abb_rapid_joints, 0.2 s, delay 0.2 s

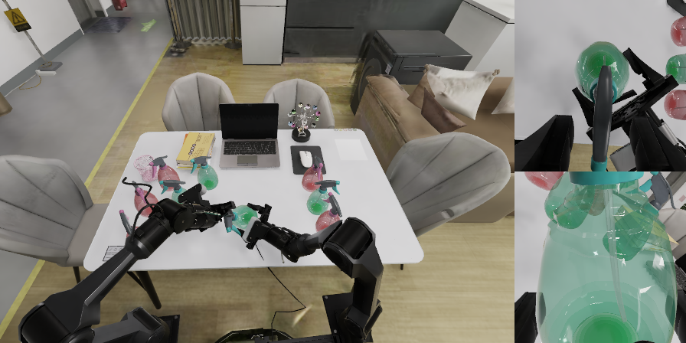R joints 40 108 -37 -5 -57 -31, 325 21 105, 67 70 -25, 69 -45 57, 81. L joints -36 76 -66 -3 52 -54, 258 90 233, 44 -38 -81, 14 -86 48, 38. Camera -115 0 864, 66 -3 -75, -5 -100 0
T_ROB_R: MoveAbsJ [40.4,107.9,-36.9,-4.8,-56.8,-31.2], vmax, fine, tool0;
T_ROB_R: g_MoveTo 81.4;
T_ROB_L: MoveAbsJ [-36.5,76.3,-66.1,-2.6,52.3,-53.6], vmax, fine, tool0;
T_ROB_L: g_MoveTo 38.5;

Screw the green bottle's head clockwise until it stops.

T_ROB_R: g_MoveTo 65.4;
T_ROB_L: MoveAbsJ [-36.3,78.5,-63.1,-4.5,46.3,-50.4], vmax, fine, tool0;
T_ROB_L: g_MoveTo 37.6;
